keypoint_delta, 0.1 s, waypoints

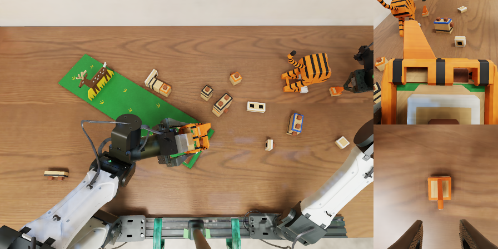R 558 696 378, -3 97 25, 99 0 12, 33. L 7 625 172, 90 34 28, 20 24 -95, 78. Camera 784, 0 95 33, 100 0 0

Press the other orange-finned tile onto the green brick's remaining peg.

R498507501494501499503501500 L500500500492491539508510462
